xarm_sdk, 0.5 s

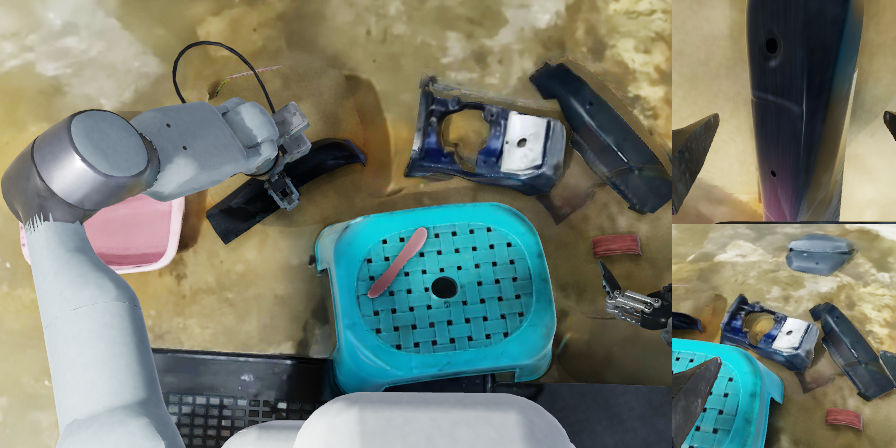R 306 -331 389, 79 21 -58, 28 -96 3, 101. L 481 164 54, 6 -8 -100, -80 -59 0, 101. Camera 107 52 1444, 21 0 -98, 2 -100 0
right.set_servo_cartesian([306.0, -331.0, 388.8, 177.0, -54.5, 18.7])
right.set_gripper_position(850)
left.set_servo_cartesian([480.6, 163.8, 54.3, -180.0, -5.6, -53.6])
left.set_gripper_position(843)

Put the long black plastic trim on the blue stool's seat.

left.set_servo_cartesian([482.9, 163.1, 23.7, -179.9, -5.7, -53.0])
left.set_gripper_position(502)
